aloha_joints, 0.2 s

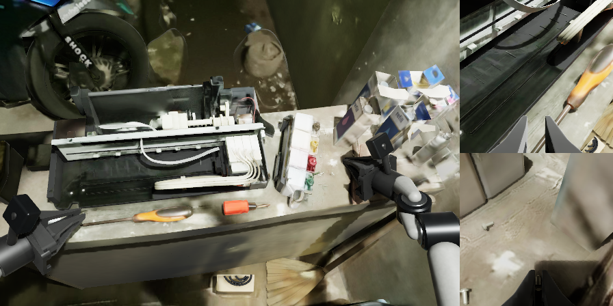R joints 6 34 8 -96 11 21 -41, 540 -313 12, 72 42 -55, 51 -86 1, 4. L joints -32 79 -69 -97 54 -30 -24, 411 253 98, 61 -68 -40, -74 -67 2, 11. Camera 212 35 713, 46 -9 -88, -7 -100 7
[-0.559, 1.381, -1.210, -1.698, 0.939, -0.520, -0.411, 0.12, 0.097, 0.602, 0.146, -1.683, 0.199, 0.371, -0.707, 0.05]

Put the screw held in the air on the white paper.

[-0.564, 1.381, -1.209, -1.702, 0.947, -0.509, -0.424, 0.13, 0.102, 0.602, 0.150, -1.695, 0.203, 0.383, -0.700, 0.00]
